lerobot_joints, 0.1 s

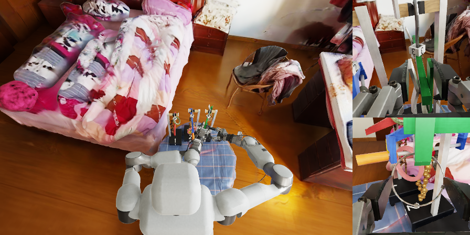R joints -1 26 -63 71 78 27 -55, 543 -210 234, 39 90 -19, 92 -40 1, 66. L joints 11 -80 53 -100 -58 11 -64, 564 -189 320, 92 -35 -19, -36 -93 -3, 27. Camera -100 -13 1442, 53 2 -84, 2 -100 -1
{"right_j1.pos": -0.9, "right_j2.pos": 25.6, "right_j3.pos": -63.1, "right_j4.pos": 70.9, "right_j5.pos": 77.8, "right_j6.pos": 27.5, "right_j7.pos": -54.7, "right_grip.pos": 66, "left_j1.pos": 11.1, "left_j2.pos": -80.1, "left_j3.pos": 52.8, "left_j4.pos": -100.3, "left_j5.pos": -58.2, "left_j6.pos": 11.0, "left_j7.pos": -64.4, "left_grip.pos": 27}

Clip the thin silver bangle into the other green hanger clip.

{"right_j1.pos": -0.9, "right_j2.pos": 25.5, "right_j3.pos": -63.1, "right_j4.pos": 70.9, "right_j5.pos": 77.9, "right_j6.pos": 27.4, "right_j7.pos": -54.8, "right_grip.pos": 25, "left_j1.pos": 10.9, "left_j2.pos": -79.5, "left_j3.pos": 52.7, "left_j4.pos": -100.8, "left_j5.pos": -58.1, "left_j6.pos": 10.8, "left_j7.pos": -64.2, "left_grip.pos": 37}
